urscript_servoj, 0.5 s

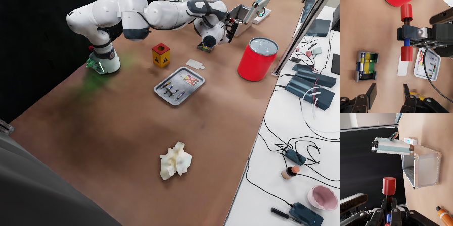R joints -17 64 65 -97 57 150 -34, 556 44 240, -7 99 -14, -9 -14 -99, 9. L joints -18 7 -27 -128 -62 159 2, 458 67 238, 15 -63 -76, 11 -76 65, 47. Camera 841 -1129 868, -29 48 -83, 86 52 0
servoj([-0.2908, 1.1204, 1.1333, -1.6904, 0.9927, 2.6155, -0.5865]) # right
rq_move(228) # right
servoj([-0.3143, 0.1274, -0.4714, -2.2393, -1.0825, 2.7798, 0.0407]) # left
rq_move(119) # left

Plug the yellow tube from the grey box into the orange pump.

servoj([-0.3626, 0.9094, 1.0168, -1.8043, 0.8800, 2.3340, -0.1290]) # right
rq_move(255) # right
servoj([-0.4235, 0.1050, -0.3596, -2.3028, -0.4315, 2.7059, -0.8964]) # left
rq_move(81) # left
